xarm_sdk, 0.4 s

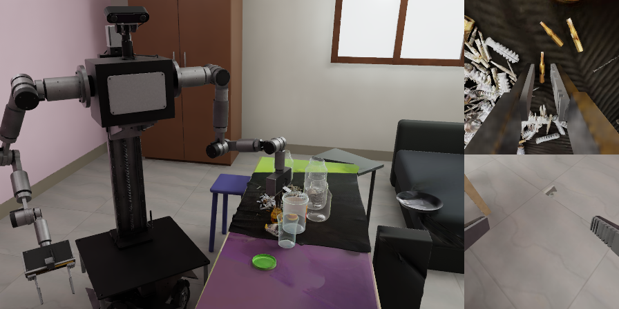R 393 -394 -48, 77 2 -64, 1 -100 -1, 92. L 349 538 14, 1 0 -100, 46 -89 0, 15. Base. Camera 1653 -445 860, -82 47 -34, 50 87 0
right.set_servo_cartesian([393.1, -394.3, -48.0, -178.7, -50.5, -0.4])
right.set_gripper_position(850)
left.set_servo_cartesian([349.2, 537.5, 14.0, -180.0, -0.5, 27.6])
left.set_gripper_position(136)
base.move(0.0, 0.0, 0.0)

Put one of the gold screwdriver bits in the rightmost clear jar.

right.set_servo_cartesian([393.0, -394.3, -47.9, -178.7, -50.6, -0.5])
left.set_servo_cartesian([350.0, 537.8, 12.5, -180.0, -0.6, 27.6])
left.set_gripper_position(140)
base.move(-0.2, 0.0, 0.0)
